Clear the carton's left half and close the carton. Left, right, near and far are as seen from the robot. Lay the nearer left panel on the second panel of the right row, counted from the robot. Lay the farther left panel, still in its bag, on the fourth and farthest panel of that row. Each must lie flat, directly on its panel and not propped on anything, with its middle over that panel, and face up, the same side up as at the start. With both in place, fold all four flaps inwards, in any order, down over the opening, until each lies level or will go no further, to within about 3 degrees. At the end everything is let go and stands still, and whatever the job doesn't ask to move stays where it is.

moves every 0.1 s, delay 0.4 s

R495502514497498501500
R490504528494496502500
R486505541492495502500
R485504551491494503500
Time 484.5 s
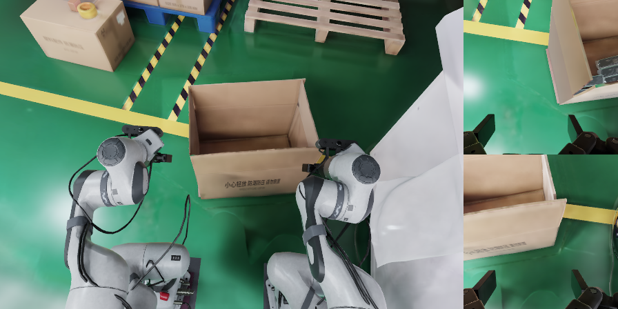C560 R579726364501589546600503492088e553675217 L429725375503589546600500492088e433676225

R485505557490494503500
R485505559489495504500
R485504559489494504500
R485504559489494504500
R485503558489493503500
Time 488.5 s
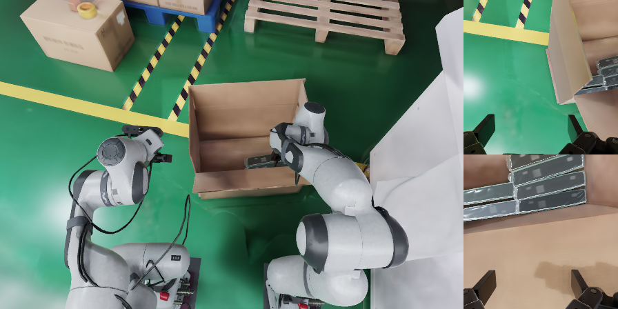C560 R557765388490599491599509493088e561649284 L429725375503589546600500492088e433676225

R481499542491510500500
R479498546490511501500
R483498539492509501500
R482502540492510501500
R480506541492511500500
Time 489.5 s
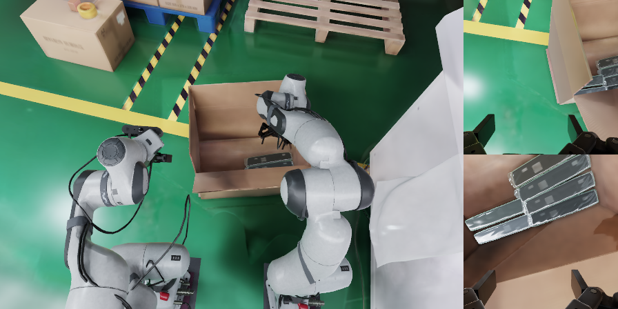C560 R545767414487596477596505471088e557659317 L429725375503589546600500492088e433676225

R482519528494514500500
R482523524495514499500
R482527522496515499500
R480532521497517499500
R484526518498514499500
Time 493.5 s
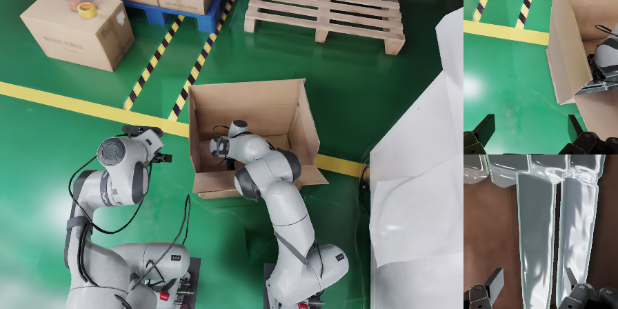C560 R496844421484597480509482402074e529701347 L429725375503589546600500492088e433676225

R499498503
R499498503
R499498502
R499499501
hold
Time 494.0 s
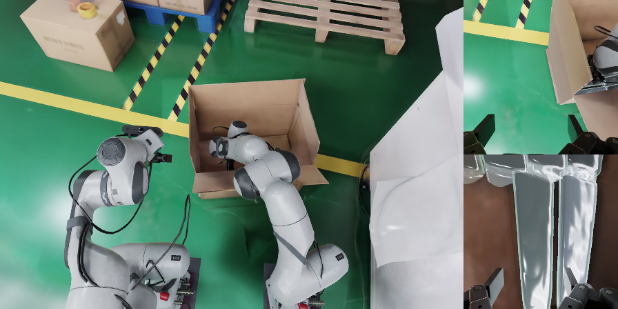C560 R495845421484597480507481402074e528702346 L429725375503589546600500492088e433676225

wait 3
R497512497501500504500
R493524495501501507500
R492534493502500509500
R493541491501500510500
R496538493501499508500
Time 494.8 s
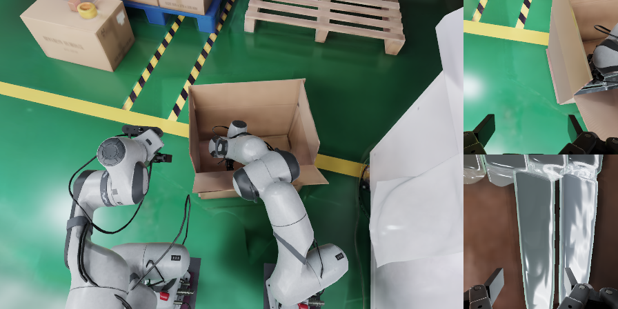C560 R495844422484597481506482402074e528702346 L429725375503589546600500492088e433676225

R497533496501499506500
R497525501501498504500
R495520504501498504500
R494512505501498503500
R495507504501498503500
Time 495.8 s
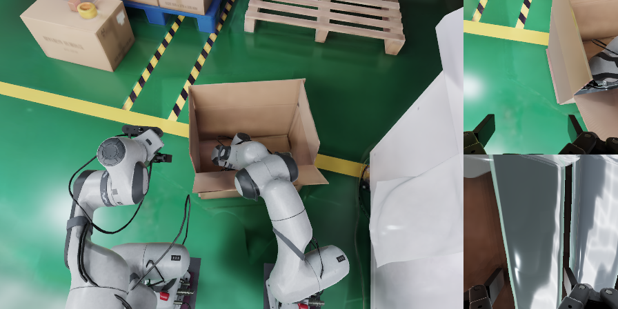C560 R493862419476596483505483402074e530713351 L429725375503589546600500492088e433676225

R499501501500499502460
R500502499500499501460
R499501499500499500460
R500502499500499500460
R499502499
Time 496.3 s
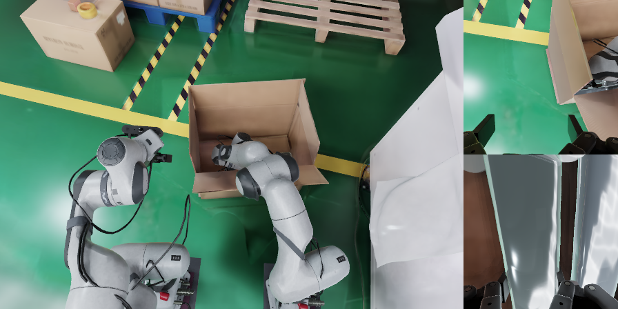C560 R492862420474595483506484401052e530713351 L429725375503589546600500492088e433676225

R500502499
R500502499
R500502499
R500489500
R500476501
R500463502
R500451503
R501454500
R504463495
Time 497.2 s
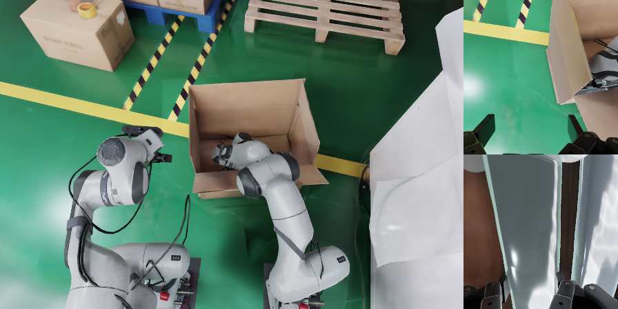C560 R492862420473595483507484401052e531713351 L429725375503589546600500492088e433676225

R507475491497501498490
R507483489497501497490
R507486489497501497490
R506487491498501497490
R505488494
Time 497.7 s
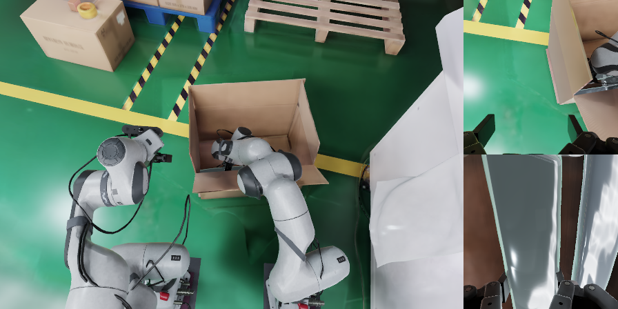C560 R490853423472595485508487401052e532708350 L429725375503589546600500492088e433676225

R503492497
R502496499
hold
R500503501
R500504502
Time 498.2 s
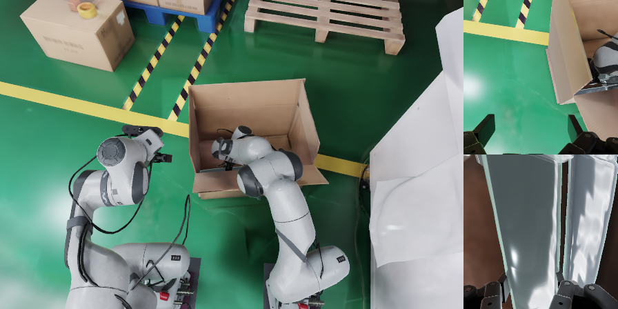C560 R492850421473595483507484401052e531705349 L429725375503589546600500492088e433676225

R499504502
R499503503
R499503503
R499503503
R499503503
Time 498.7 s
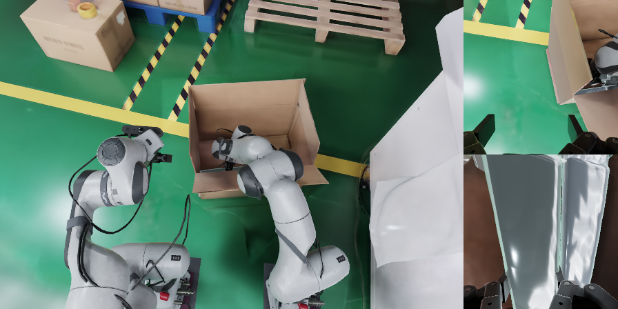C560 R493849420474595483507484402052e532703349 L429725375503589546600500492088e433676225

R499503503
R511503511
R524503520500498501490
R533502526
R539501529500496502490
R541501530500496502490
R538501529500495502490
R537501529500495502490
R536502529500495502490
R534502528500495502490
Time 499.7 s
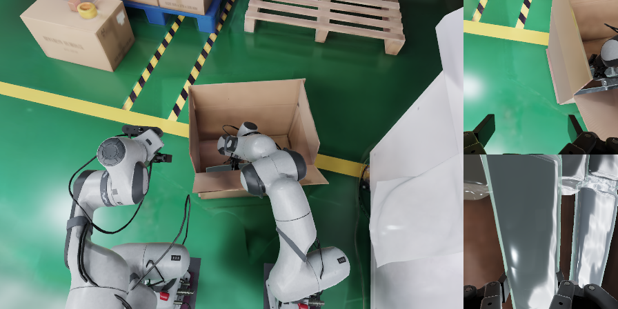C560 R502849426476595483507484402052e535706351 L429725375503589546600500492088e433676225

R536503528500495502490
R538503527500495502490
R537504526500495502490
R539505523500496502490
R541505521500497503490
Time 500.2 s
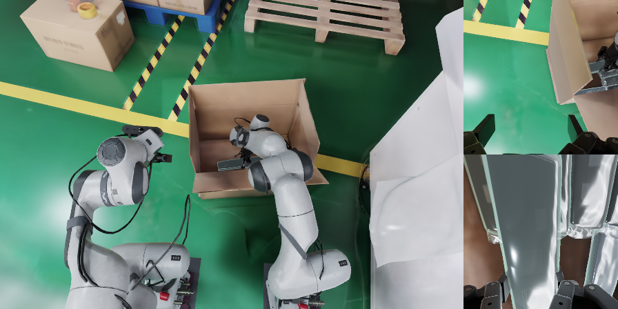C560 R517849436476595482511484402052e542712354 L429725375503589546600500492088e433676225

R541506519500497503490
R542506517500497502490
R543506515500497502490
R541506513501498502490
R540509512501498502490
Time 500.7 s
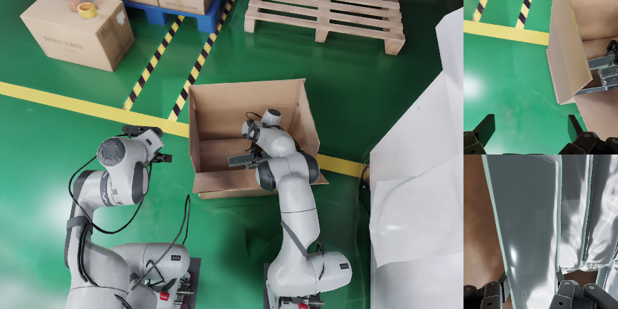C560 R533850444477595481513483402052e549719357 L429725375503589546600500492088e433676225

R539512510501498502490
R526512507501498502490
R513512506501497502490
R503510505500497502490
R497508504500497502490
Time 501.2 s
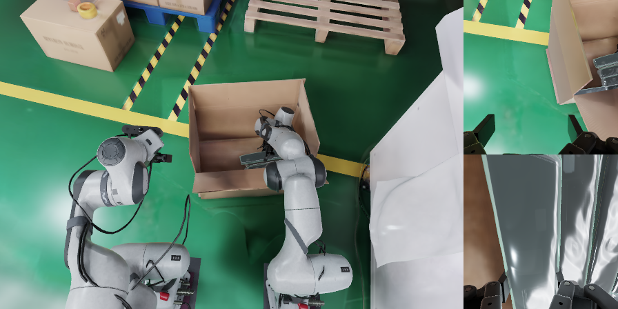C560 R548852448477595480514483402052e557725358 L429725375503589546600500492088e433676225

R496505504501498502490
R498503503
R498502502501499502520
R498502502501499502520
R498502502501499502520
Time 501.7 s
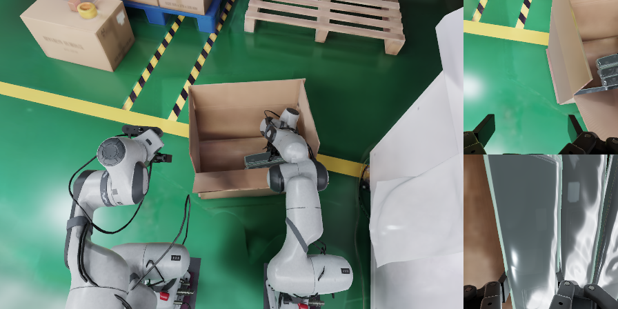C560 R555855449477595480514483402052e560732358 L429725375503589546600500492088e433676225

R498502503501499502514
R498501502501499502505
R498501502
hold
hold
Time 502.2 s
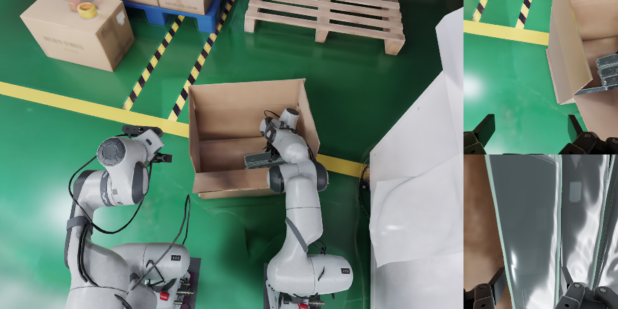C560 R555856450477595480515483403069e560733358 L429725375503589546600500492088e433676225

hold
hold
hold
hold
R497485499
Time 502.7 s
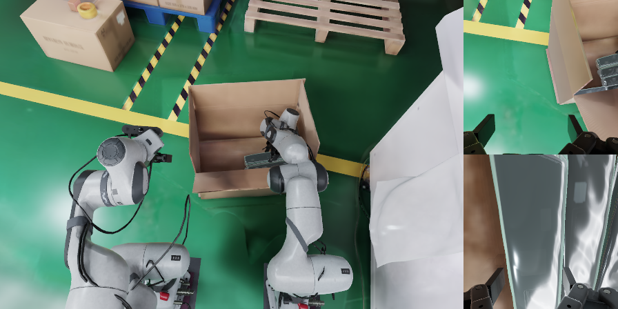C560 R555856450476595481516484403072e561734358 L429725375503589546600500492088e433676225

R496470498500499500500
R485460490501493502516
R474454479502487504516
R465459467503482506514
R461467459504479506500
R470478462503483504500
R472483460504483504500
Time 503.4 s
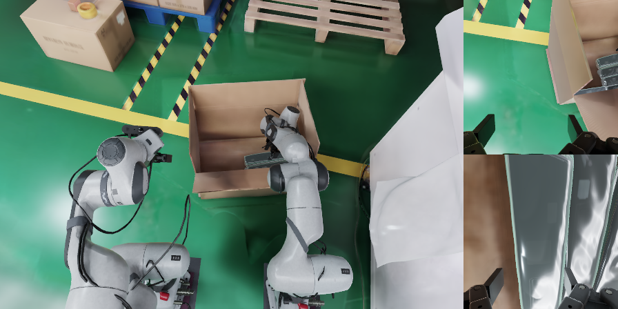C560 R553852452475595482519487403079e561730358 L429725375503589546600500492088e433676225

R472484459505482504500
R478486465505485503500
R477485463505483504500
R476485462505480504500
R476487460505477506500
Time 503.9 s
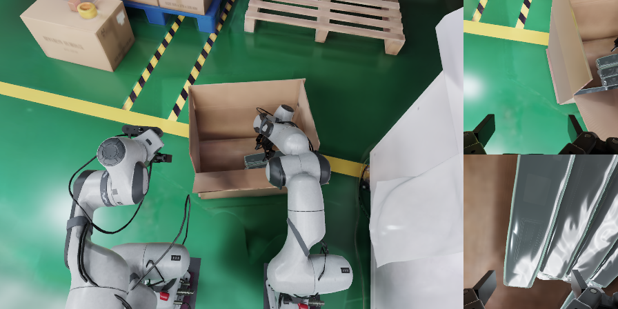C560 R540843444470593479543493410088e557714357 L429725375503589546600500492088e433676225

R477490459506476507500
R482494460506475507500
R487496460505475508500
R491499462505475508500
R494501463504475508500
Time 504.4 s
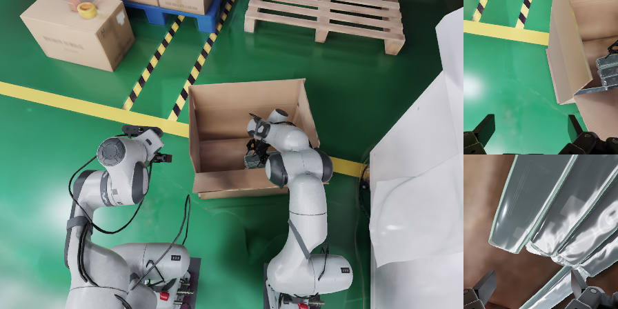C560 R530840435467592477561502421088e556706354 L429725375503589546600500492088e433676225

R499500471503482504500
R500500473502483504500
R500500475502483503500
R500500475502483504500
R502500479501488502500
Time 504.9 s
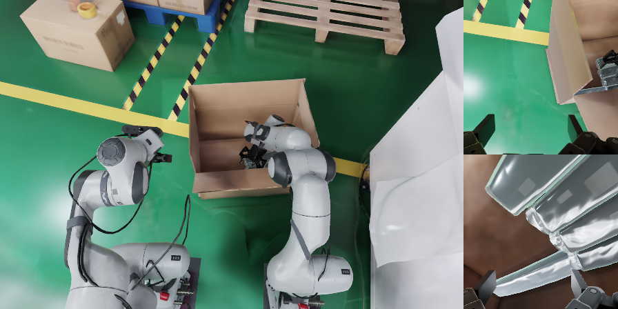C560 R521841423462588470582517445088e557702353 L429725375503589546600500492088e433676225

R503501480500489501500
R504502481500490501500
R504502482500489501500
R503504482500490501500
R503505482500490501500
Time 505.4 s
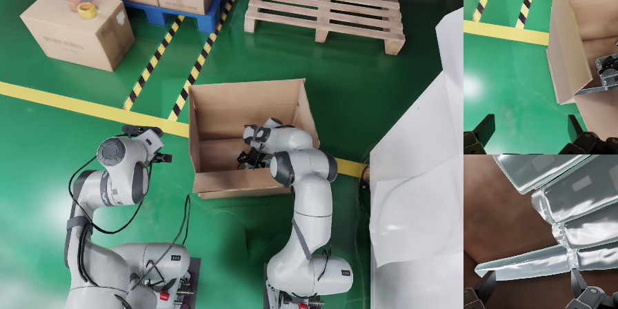C560 R519842417461586466589525461088e559702353 L429725375503589546600500492088e433676225

R503505483500491501500
R504504486500493500500
R505502489500495499500
R506501490500497498500
R506500491499497498500
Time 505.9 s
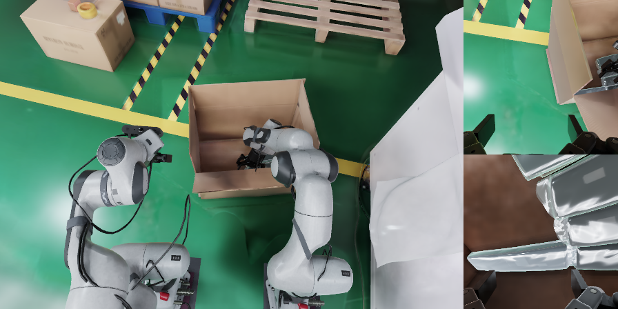C560 R518842414461584462591529471088e559703353 L429725375503589546600500492088e433676225

R506500491499498498500
R505500492
R503499494
R502498497
R501497499
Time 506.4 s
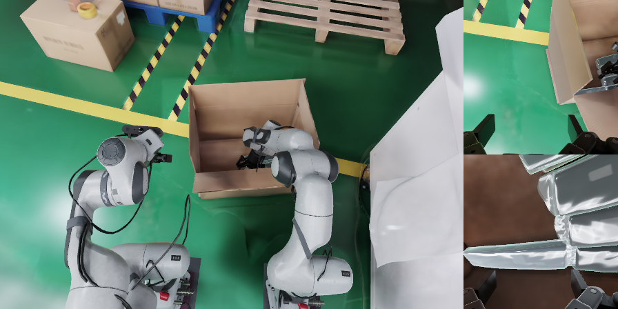C560 R519843412462584461592530475088e560703354 L429725375503589546600500492088e433676225

R501496500
R500497501
R500498501
hold
hold
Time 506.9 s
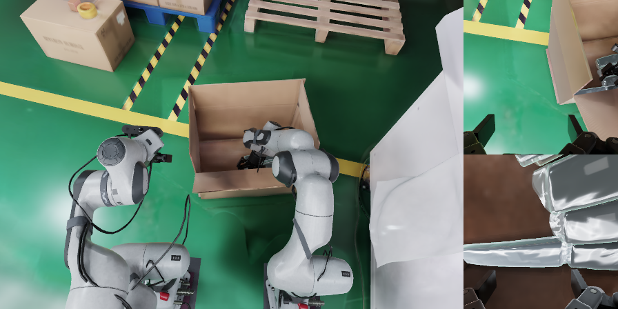C560 R520844410463584459593529476088e560703354 L429725375503589546600500492088e433676225

hold
hold
hold
hold
hold
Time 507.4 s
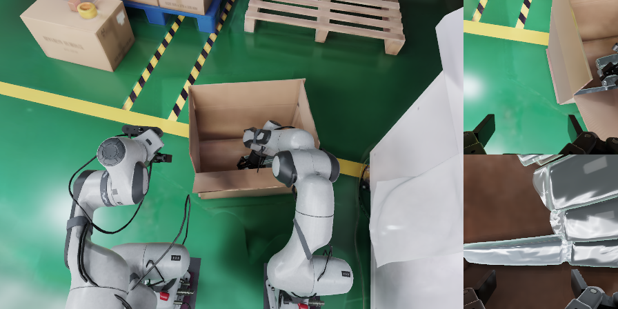C560 R520843410463584460593529476088e560702353 L429725375503589546600500492088e433676225

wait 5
R496513497
R491525494
R488535491
R485541490
R486537491
R488530494
R490524499
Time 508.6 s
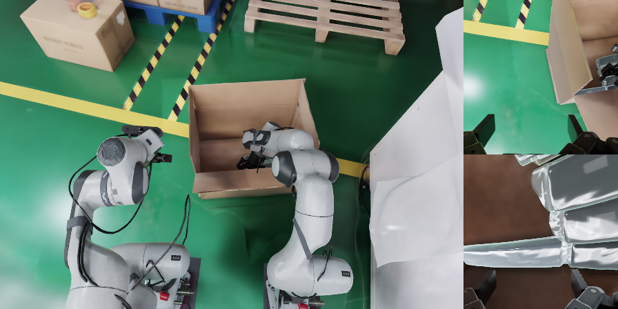C560 R519844410464584460593528475088e560702353 L429725375503589546600500492088e433676225

R491521502
R487515507
R483510509
R482507518
R483505526
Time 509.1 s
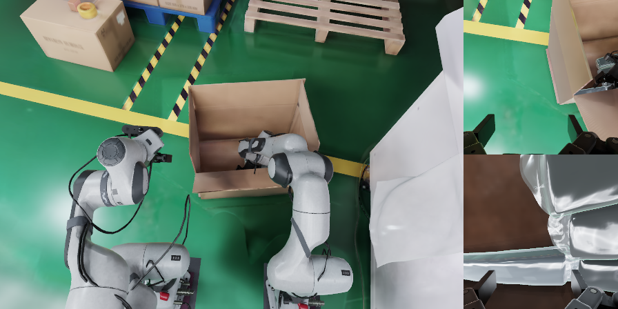C560 R515857405465584460593527476088e558709356 L429725375503589546600500492088e433676225

R486504533
R488504535
R491505536
R491506536
R489507536
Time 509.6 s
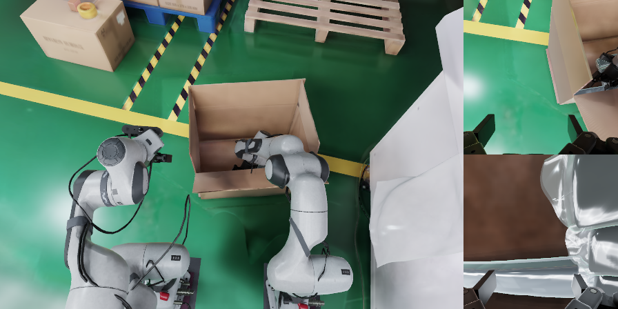C560 R510859408464585461593528476088e556713356 L429725375503589546600500492088e433676225

R488508536
R487508535
R486508535
R488509526
R491509516
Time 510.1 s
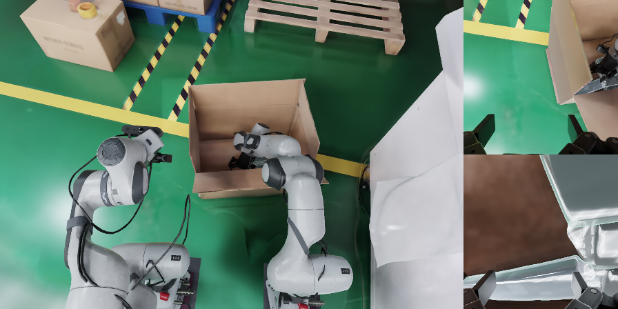C560 R508858420464585462593529475088e554722358 L429725375503589546600500492088e433676225

R498495508499500500500
R505480503499500499500
R502473496497507495500
R499470490495514491500
R495475482494519488500
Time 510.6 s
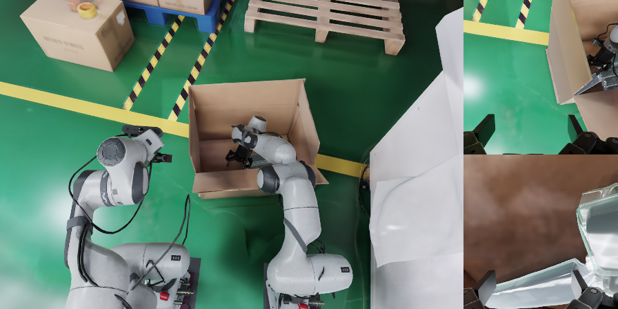C560 R504858430464585462593528475088e551733358 L429725375503589546600500492088e433676225

R491480477494522486500
R489485473494523486500
R489487472494524486500
R490487472494524486500
R491486473494525486500
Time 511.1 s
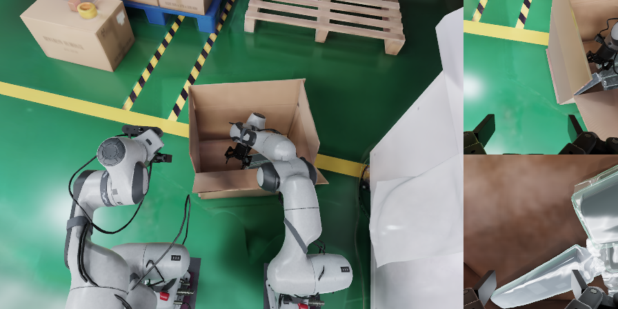C560 R503852431466587464590520462088e549726357 L429725375503589546600500492088e433676225

R491485475494525486500
R491485476494525486500
R491486477494524487500
R492487480495521488500
R494489483496518490500
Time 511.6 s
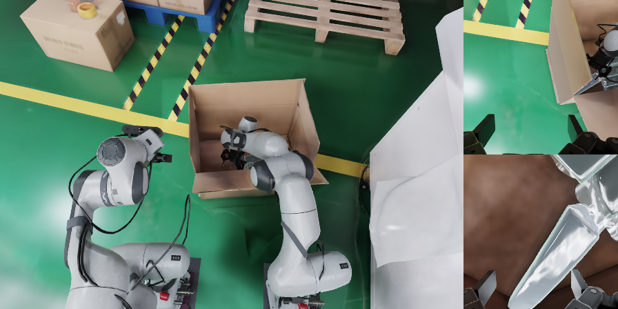C560 R498849424473591468578501437088e543714355 L429725375503589546600500492088e433676225

R497491487497513494500
R497492489498511496500
R498493490498511496500
R497493490497511496500
R495492489497512495500
